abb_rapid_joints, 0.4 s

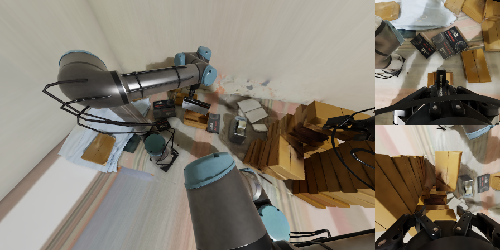R joints 45 -125 110 -95 -70 -42, 381 -367 414, 48 1 -88, -2 100 0, 87. L joints 67 -101 109 -87 -82 47, 395 323 254, -11 19 -98, 94 34 -4, 24. Camera -124 2 760, 50 33 -80, 55 -84 0
T_ROB_R: MoveAbsJ [45.1,-125.4,109.8,-95.0,-69.9,-42.3], vmax, fine, tool0;
T_ROB_R: g_MoveTo 87.0;
T_ROB_L: MoveAbsJ [67.5,-100.8,108.6,-87.2,-82.4,47.0], vmax, fine, tool0;
T_ROB_L: g_MoveTo 23.8;

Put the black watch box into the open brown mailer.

T_ROB_L: MoveAbsJ [66.6,-99.1,108.9,-88.3,-83.2,45.7], vmax, fine, tool0;
T_ROB_L: g_MoveTo 0.2;
